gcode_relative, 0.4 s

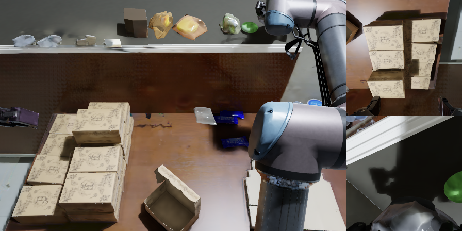R 927 -362 377, 58 -27 -77, 42 91 0, 63. L 374 360 425, 50 -2 -87, 2 100 -1, 87. Camera -1 3 862, 68 2 -74, 1 -100 -1

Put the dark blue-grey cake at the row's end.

T1 G91 G1 X-0.3 Y0.3 Z-5.1 A0.0 B0.0 C0.0 S63.7
T2 G91 G1 X0.0 Y0.0 Z0.0 A0.0 B0.0 C0.0 S87.6
